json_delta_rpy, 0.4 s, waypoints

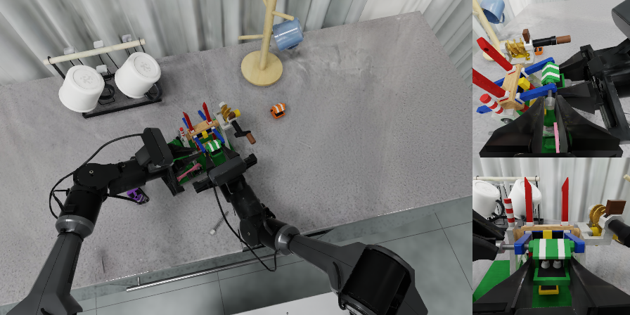R 457 -5 93, 95 30 -12, 30 -95 1, 33. L 438 48 127, 31 -82 -49, -95 -27 -15, 10. Camera 141 -2 759, 39 -7 -92, -20 -98 -1

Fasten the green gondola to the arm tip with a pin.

{"right": {"position": {"x": -0.7, "y": 2.5, "z": 1.0}, "rotation": {"roll": 0.0, "pitch": 0.0, "yaw": 0.4}, "grip": 0.32}, "left": {"position": {"x": 2.3, "y": -13.3, "z": 1.9}, "rotation": {"roll": 0.2, "pitch": -0.3, "yaw": -0.1}, "grip": 0.00}}
